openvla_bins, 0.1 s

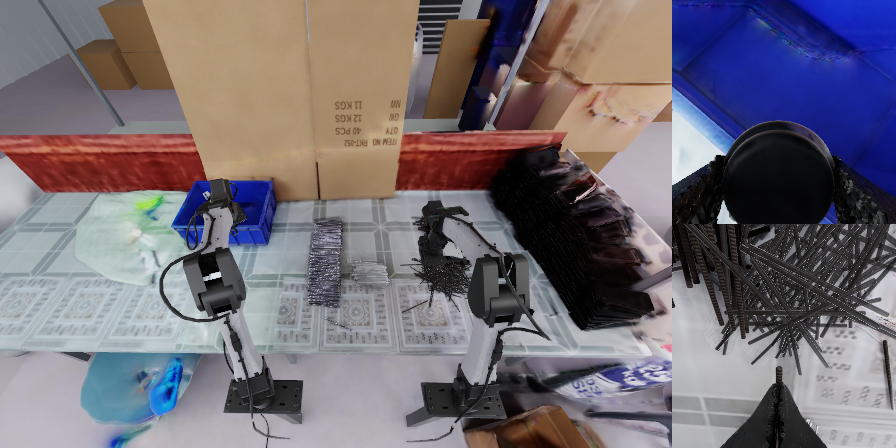R 309 134 921, 1 62 78, 2 78 -62, 3. L -389 -13 972, -32 12 94, 80 -50 34, 64. Camera 877, -2 -65 -76

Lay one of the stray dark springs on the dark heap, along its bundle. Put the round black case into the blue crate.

133 126 130 128 129 129 0 127 124 132 130 128 132 63
